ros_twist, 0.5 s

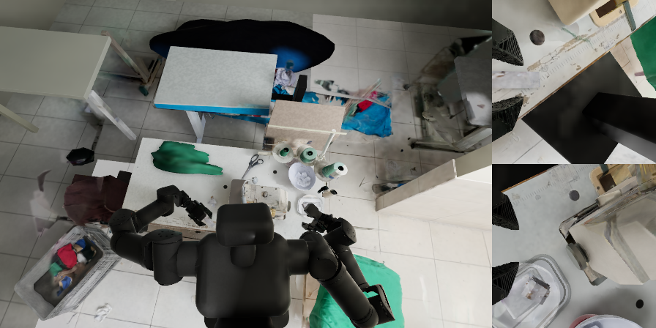R 171 -331 136, 22 26 -94, 77 -64 0, 42. L 186 212 42, -35 -36 -87, -72 69 0, 41. Camera 16 -14 1451, 34 0 -94, -2 -100 -1

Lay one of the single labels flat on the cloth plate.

right_twist: {linear: {x: 0.000, y: 0.000, z: 0.000}, angular: {x: 0.00, y: 0.00, z: 0.00}}
right_gripper: {position: 0.043}
left_twist: {linear: {x: 0.014, y: 0.004, z: -0.053}, angular: {x: 0.00, y: 0.00, z: 0.00}}
left_gripper: {position: 0.040}
